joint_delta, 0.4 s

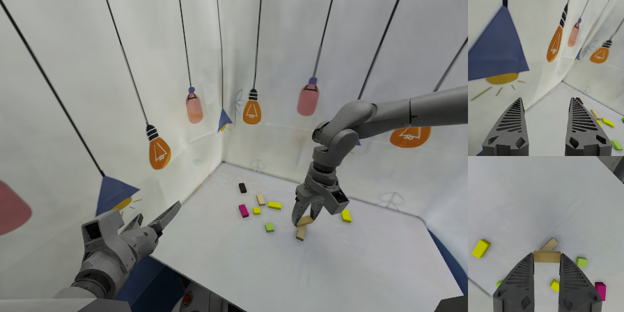R joints 43 -60 -131 -114 -29 49 51, 253 -234 65, 1 0 -100, -27 96 0, 67. L joints 141 -17 -9 -167 -16 32 -12, 213 256 171, 93 -1 -38, 11 -95 30, 119. Base. Camera -117 24 588, 84 0 -55, -1 -100 -1

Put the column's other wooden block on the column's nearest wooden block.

R492498498492494489501488 B500500500
